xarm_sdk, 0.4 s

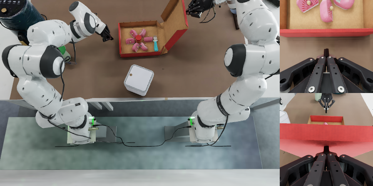R 582 -257 249, -6 82 -57, 100 9 2, 0. L 543 207 57, 2 -43 -90, -100 -5 0, 1. Camera -156 16 1131, 27 0 -96, -1 -100 0
right.set_servo_cartesian([582.5, -256.8, 248.6, 178.4, -55.3, 96.5])
right.set_gripper_position(2)
left.set_servo_cartesian([543.0, 207.0, 57.5, -180.0, -25.3, -87.1])
left.set_gripper_position(6)

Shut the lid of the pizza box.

right.set_servo_cartesian([567.8, -198.5, 262.0, 180.4, -50.3, 93.4])
left.set_servo_cartesian([543.2, 208.1, 56.1, -180.3, -25.1, -86.3])
left.set_gripper_position(7)
